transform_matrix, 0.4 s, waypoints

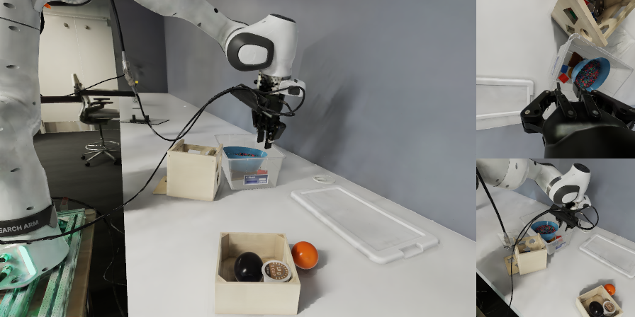R 622 6 162, 8 27 -96, -15 96 26, 36. Camera 225 -662 366, 40 86 -32, 91 -41 3
matrix: -0.986 -0.150 0.079 0.622 -0.124 0.955 0.269 0.006 -0.116 0.255 -0.960 0.162; gripper: 0.036

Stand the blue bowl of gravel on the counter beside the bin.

matrix: -0.993 0.091 0.074 0.611 0.110 0.936 0.335 0.043 -0.038 0.341 -0.939 0.151
